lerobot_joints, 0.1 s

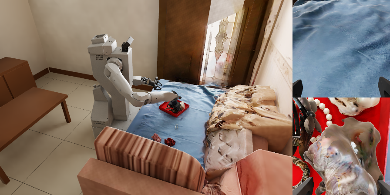R joints -72 -48 93 91 -58 -53 19, 627 -148 62, 18 27 -94, 84 -54 0, 70. L joints -31 4 2 -127 3 25 0, 445 244 73, 94 0 -34, -1 -100 -2, 89. Torso joints -625. Base. Camera 553 -1786 1302, -12 82 -56, 99 14 0
{"right_j1.pos": -71.8, "right_j2.pos": -47.9, "right_j3.pos": 93.5, "right_j4.pos": 91.1, "right_j5.pos": -58.2, "right_j6.pos": -52.6, "right_j7.pos": 18.6, "right_grip.pos": 78, "left_j1.pos": -31.4, "left_j2.pos": 4.2, "left_j3.pos": 2.2, "left_j4.pos": -126.9, "left_j5.pos": 3.2, "left_j6.pos": 25.3, "left_j7.pos": -0.1, "left_grip.pos": 99, "t1.pos": -625.0, "forward.pos": 0.0, "left.pos": 0.0, "turn_left.pos": 0.0}

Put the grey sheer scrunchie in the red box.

{"right_j1.pos": -72.2, "right_j2.pos": -47.6, "right_j3.pos": 95.4, "right_j4.pos": 90.3, "right_j5.pos": -59.0, "right_j6.pos": -51.9, "right_j7.pos": 18.3, "right_grip.pos": 75, "left_j1.pos": -31.4, "left_j2.pos": 4.2, "left_j3.pos": 2.2, "left_j4.pos": -126.9, "left_j5.pos": 3.2, "left_j6.pos": 25.3, "left_j7.pos": -0.1, "left_grip.pos": 99, "t1.pos": -625.0, "forward.pos": 0.0, "left.pos": 0.0, "turn_left.pos": 0.0}
